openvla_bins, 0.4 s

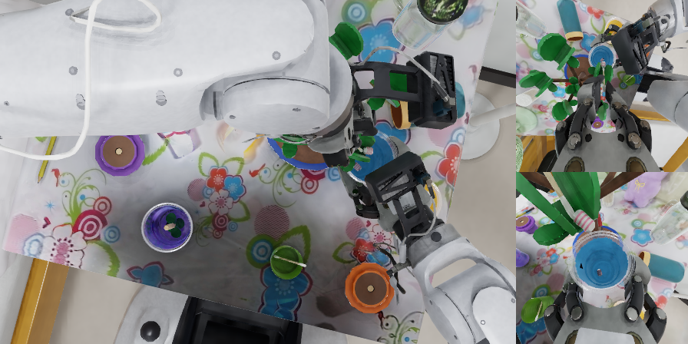R 156 -23 724, -45 -75 48, 87 -49 5, 75. L 109 -39 582, 39 17 90, 0 98 -19, 3. Camera 849, 2 -6 -100

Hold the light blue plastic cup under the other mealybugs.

128 128 128 128 128 128 145 132 129 128 128 128 128 0
